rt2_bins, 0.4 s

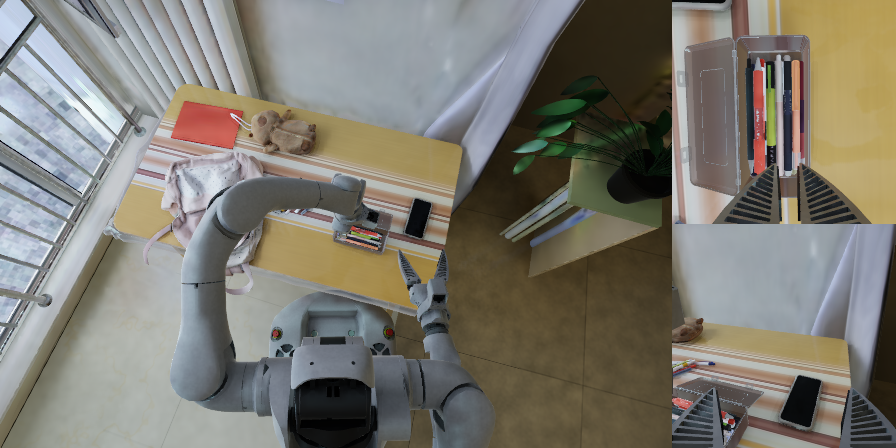R 335 -265 198, 93 -1 -38, 0 -100 1, 119. L 444 -44 85, 0 0 -100, -96 28 0, 17. Camera 52 2 1277, 33 -1 -94, -1 -100 1

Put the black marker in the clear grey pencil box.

0 128 128 128 128 128 128 3 158 154 127 119 127 172 218
